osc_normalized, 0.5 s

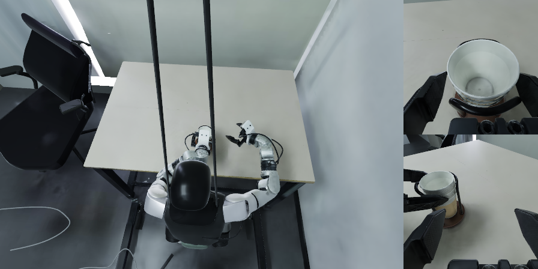R 389 -151 150, 56 76 -33, 81 -59 0, 82. L 377 -15 110, 90 -3 -43, -5 -100 -4, 81. Camera -160 -25 1029, 51 2 -86, 7 -100 1

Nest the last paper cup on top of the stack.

[0.000, 0.000, 0.000, 0.000, 0.000, 0.000, -1.00, -0.007, 0.011, 0.156, -0.031, -0.075, -0.141, -1.00]
